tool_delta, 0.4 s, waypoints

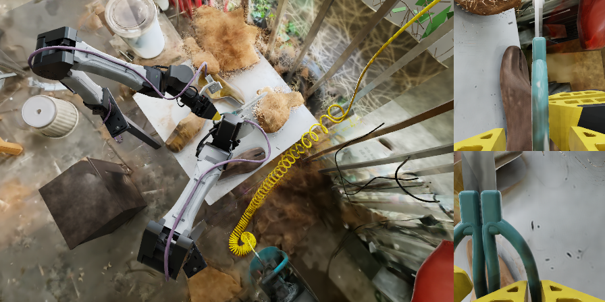R -1 776 230, 9 80 59, 54 46 -71, 7. L -36 759 271, 80 41 -44, 18 -86 -48, 38. Camera 912, 0 98 19, 100 0 0

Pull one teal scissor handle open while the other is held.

R500500500500500500493 L501501500500500500462
